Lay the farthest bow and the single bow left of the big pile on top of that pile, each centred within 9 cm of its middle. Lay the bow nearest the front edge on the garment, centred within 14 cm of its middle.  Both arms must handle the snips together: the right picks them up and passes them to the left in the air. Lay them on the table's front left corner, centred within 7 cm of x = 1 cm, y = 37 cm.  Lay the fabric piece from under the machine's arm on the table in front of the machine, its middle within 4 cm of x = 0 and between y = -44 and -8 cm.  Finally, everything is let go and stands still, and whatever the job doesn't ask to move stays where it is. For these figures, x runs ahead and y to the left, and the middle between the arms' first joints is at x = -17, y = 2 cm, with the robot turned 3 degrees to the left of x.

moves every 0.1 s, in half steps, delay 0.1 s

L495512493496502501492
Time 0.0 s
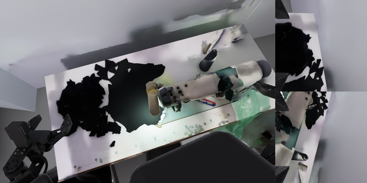C572 R601627311447560560577504564108e622631208 L416660284500558581600498501109e454647169

L488526486492506501492
L473558465481512503471
L462582449475516504475
L453600438469518505460
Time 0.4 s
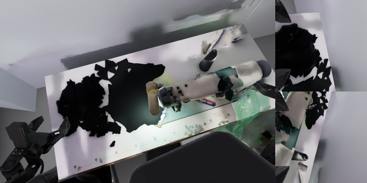C572 R601627311447560560577504564108e622631208 L413668280505564576600499495091e450645166

L450606433467518505468
L455594442471516505461
L464580449475514504474e446464483
L479554466482510501479e459474489
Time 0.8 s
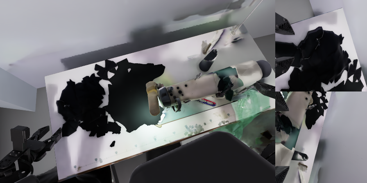C572 R601627311447560560577504564108e622631208 L404686268510579561598501483046e439638160

L485536477488506502489
L496516489496504501494
L499508494
hold
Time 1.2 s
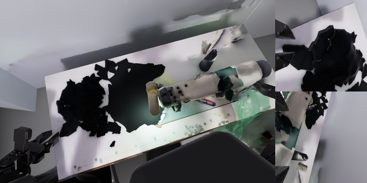C572 R601627311447560560577504564108e622631208 L401692265512583555598501478031e434635159

hold
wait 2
L504512511
L507524521
L509532530
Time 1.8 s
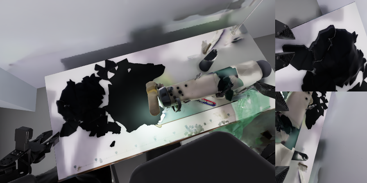C572 R601627311447560560577504564108e622631208 L402695266512583555598500479031e434635160

L507536530
L507532521
L504526513
L501514506
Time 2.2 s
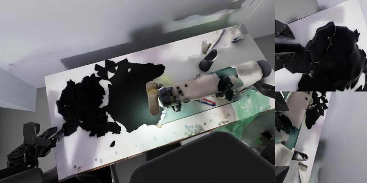C572 R601627311447560560577504564108e622631208 L403701270512583555598500478031e434638163

L501506504
L500502502500498500470
L500500502500498500470
L500500502500500500479
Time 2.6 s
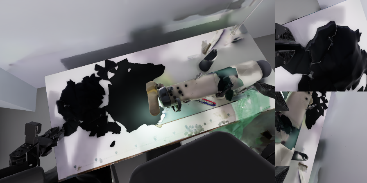C572 R601627311447560560577504564108e622631208 L403702270512583555598500479009e434638164

L499498504500500500492
L500500502500500500492
L500500500500500500492
hold
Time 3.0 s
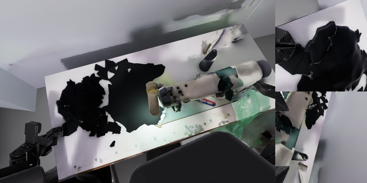C572 R601627311447560560577504564108e622631208 L403702271512583555598500479009e434638164

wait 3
L502486500
L502470500
L512440504506510499492
L517422505509518497492
L522414504511524498492
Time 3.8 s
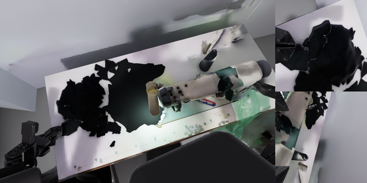C572 R601627311447560560577504564108e622631208 L405692271517581556596499473009e432636162

L524412504512526498492
L516436501511518498492
L508460501506512499492
L506482501502506500492
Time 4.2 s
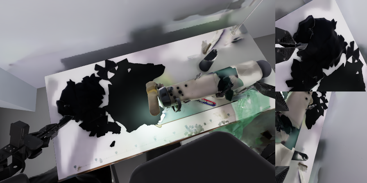C572 R601627311447560560577504564108e622631208 L409679271526577558592499460009e429632160

L502492500
hold
hold
hold
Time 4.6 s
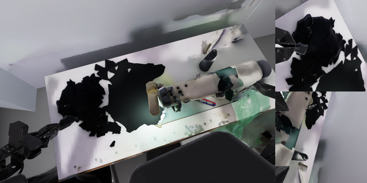C572 R601627311447560560577504564108e622631208 L410678271526577558591500459009e429632160

hold
L506496515502502500492
L513496531502506498492
L532490566502516498492
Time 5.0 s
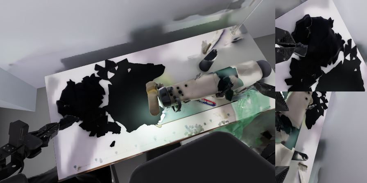C572 R601627311447560560577504564108e622631208 L410678273527576559591500458009e427632162

L544488592502522498492
L553482612502526498492
L556484619502526498492
L542492612504526499492
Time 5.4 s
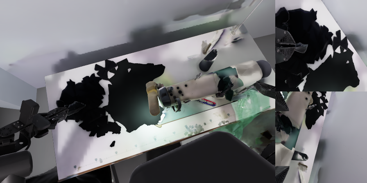C572 R601627311447560560577504564108e622631208 L421676294538575554582499443009e417633179

L530506600504524499492
L506528574502512500492
L491540553
L479556539
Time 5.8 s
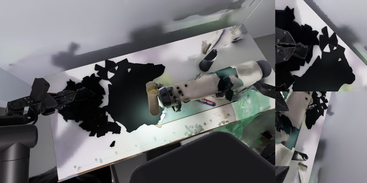C572 R601627311447560560577504564108e622631208 L423679309543574551576501435009e413633194

L470566534
L472560524
L479546519
L485532516
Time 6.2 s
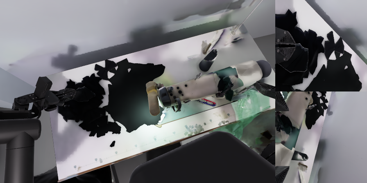C572 R601627311447560560577504564108e622631208 L418690315543574551576501435009e415635200

L488526512
L495514505498500500522
L498506502498500500522
L500502500500500500519
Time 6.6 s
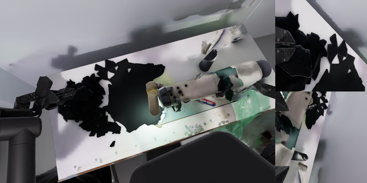C572 R601627311447560560577504564108e622631208 L416694317543574551576500435017e415636203

L502502498500500498507
hold
hold
hold
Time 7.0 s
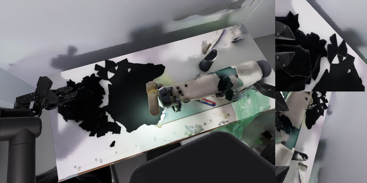C572 R601627311447560560577504564108e622631208 L416694317544574551576500435029e415636203

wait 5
L498486498
L495472495
L500460510500494502500
L510456528500486502500
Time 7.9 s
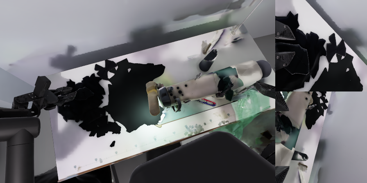C572 R601627311447560560577504564108e622631208 L416692316544574551577499436029e416636204

L539474571502470502500
L558498603500458502500
L585508615500458500500
L578506618500456502500
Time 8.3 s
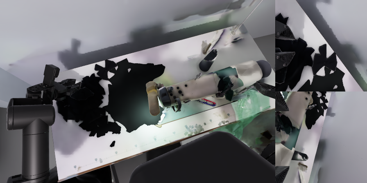C572 R601627311447560560577504564108e622631208 L425690333526576560592500461029e427641216

L570506603500462500500
L560504589500468500500
L535502560500476500500
L524498538500486498500
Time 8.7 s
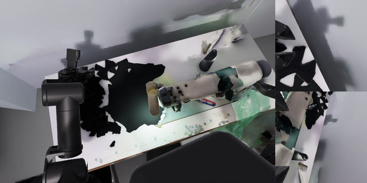C572 R601627311447560560577504564108e622631208 L438693350511576563599500483029e443644231

L501498516500492500500e502492514
L499496508e489494504
L489496502
L496496501
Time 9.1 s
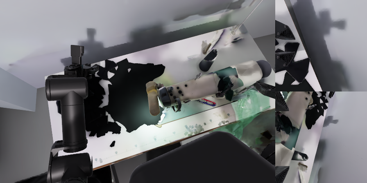C572 R601627311447560560577504564108e622631208 L438693352510577564599499486029e446643235

L496496501
L496496501
L498496502
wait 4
L500512512
L500524522
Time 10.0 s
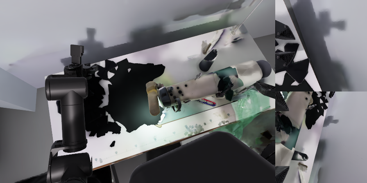C572 R601627311447560560577504564108e622631208 L438693353509576564599500486029e446643235

L504536527
L506538527
L505534517e486486514
L505526509e479490507
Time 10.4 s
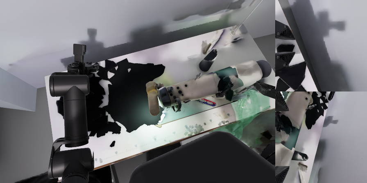C572 R601627311447560560577504564108e622631208 L438699358509576564599499487029e447641239

L492516501
L500508500
L502504500500500500471
L502504500500500500471
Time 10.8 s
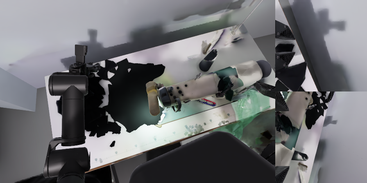C572 R601627311447560560577504564108e622631208 L438701359509576564599500487025e444640239

L502502500500500500480e490496500
L502502498500500500492e490496500
L496502499500502500492
L502500500500502500492
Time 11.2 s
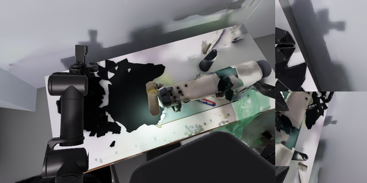C572 R601627311447560560577504564108e622631208 L438702359509576564599500486009e443640239

hold
hold
hold
hold
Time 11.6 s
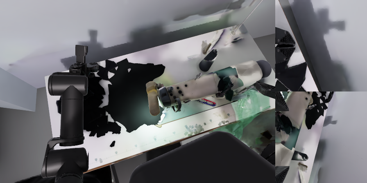C572 R601627311447560560577504564108e622631208 L438702359509576564599500486009e443640239

L500484500
L502470500
L510442500504504499492
L521422495507506497492
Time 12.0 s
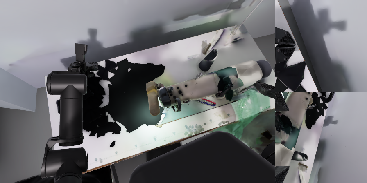C572 R601627311447560560577504564108e622631208 L439696358510576564599500485009e442640238

L534398491512510498492
L547384487515514496492e465498478
L543392487515514496492e464494484
L528406490512512500492
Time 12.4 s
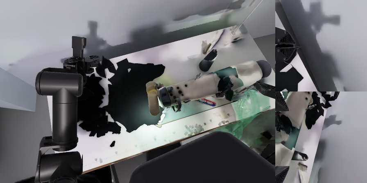C572 R601627311447560560577504564108e622631208 L446677356516571569598499478009e438640236

L523438494508508499492
L515458496506506499492
L507484497
L500496498
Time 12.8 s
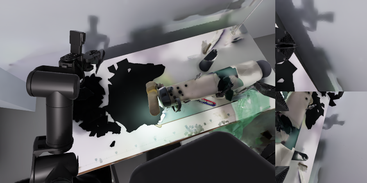C572 R601627311447560560577504564108e622631208 L451665355521567572596500472009e435639235

hold
hold
hold
hold
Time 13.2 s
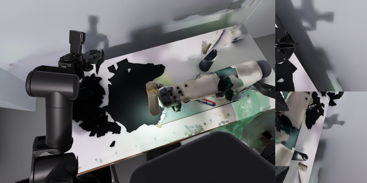C572 R601627311447560560577504564108e622631208 L450665355521567572596500472009e435639235

L496498485
L493498470498498500492
L482496436498494502492
L476494409498494502492
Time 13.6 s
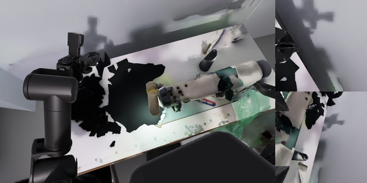C572 R601627311447560560577504564108e622631208 L449664349520567571596500474009e434641229

L468494387498492502492
L465492379498492500492
L462502386498492500492
L456512400496490501492
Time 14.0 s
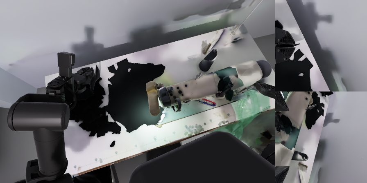C572 R601627311447560560577504564108e622631208 L443663326517568572598499478009e430644214

L453530427496492501492e463490415
L445538454497496504492
L445558475
L445570487
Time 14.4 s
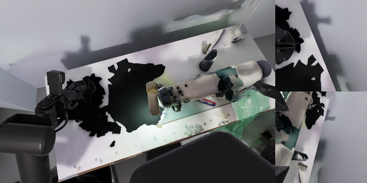C572 R601627311447560560577504564108e622631208 L434669316514568572598500480009e424642199

L442582493
L446584497
L454574499
L464560498
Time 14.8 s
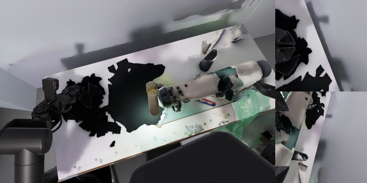C572 R601627311447560560577504564108e622631208 L423683317514569571598500481009e420639192

L474548500
L478544498
L484534499
L486530498
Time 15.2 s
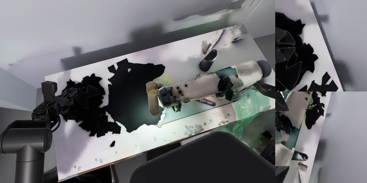C572 R601627311447560560577504564108e622631208 L418690317514569571598500481009e420639191

L492518499500500500522
L496510497498498500522
L499510494496498499519
L501506496498500500507
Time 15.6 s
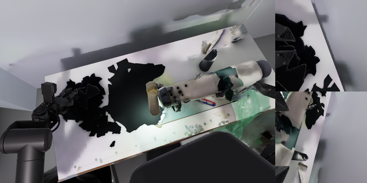C572 R601627311447560560577504564108e622631208 L417692317513569571598500481025e420639191

L502506498
L502506498
L501506496
L500504498
